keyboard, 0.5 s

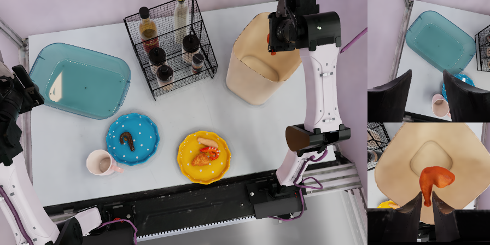R 257 741 433, -5 85 52, 100 1 8, 16. L -405 661 261, -28 58 76, 94 0 34, 54. Camera 1046, -1 97 26, 100 1 0

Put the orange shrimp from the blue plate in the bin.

R> d3 f47 w11 e1 x16
